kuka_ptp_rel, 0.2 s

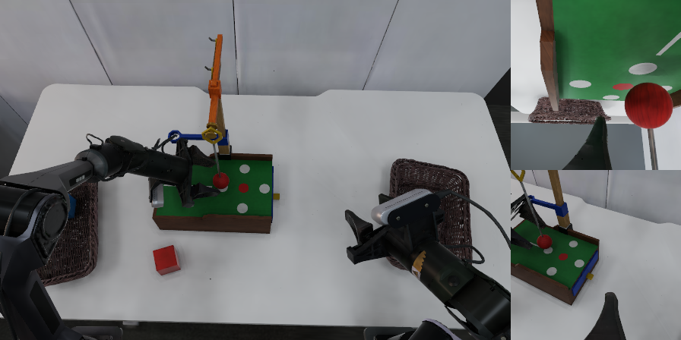R joints 41 35 -33 -29 38 30, 212 -212 319, 77 34 -53, 41 -91 1, 61. L joints -11 114 -63 -70 49 -59, 364 80 144, 12 -74 -66, 99 17 -1, 70. Camera -20 -15 884, 48 -1 -88, -1 -100 1

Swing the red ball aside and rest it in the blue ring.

R: GRIP(62.1)
L: PTP_REL {A1 -0.87, A2 0.88, A3 -0.15, A4 -1.14, A5 -0.83, A6 0.73}
L: GRIP(70.0)
